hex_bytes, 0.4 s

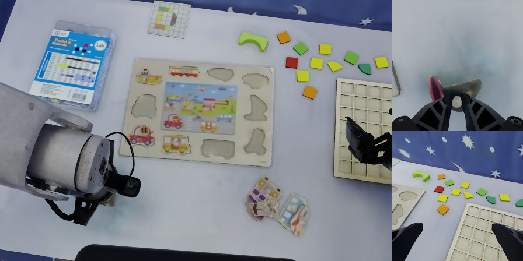R 311 662 250, -18 59 79, 98 3 20, 82. L -171 749 146, 0 100 0, -25 0 -97, 10. Camera 794, 0 94 33, 100 0 0

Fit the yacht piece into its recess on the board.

80080080080080080000091F6EE7DF7F6802B9AFFF
